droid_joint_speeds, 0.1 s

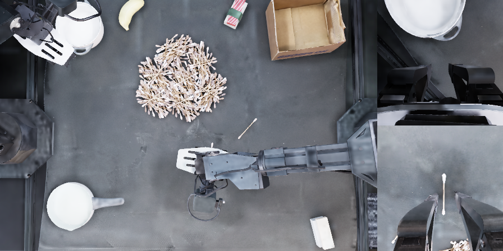R joints 7 25 6 -1 58 -73, -49 -37 13, 1 0 -100, 15 99 0, 21. L joints 54 -14 41 0 63 -2, 198 329 99, -1 1 -100, -57 -82 0, 25. Camera -9 7 858, 5 1 -100, 0 -100 -1

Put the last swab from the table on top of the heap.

[0.00, 0.00, 0.01, 0.00, 0.00, 0.00, 0.70, 0.00, 0.00, 0.00, 0.00, 0.00, 0.00, 0.61]
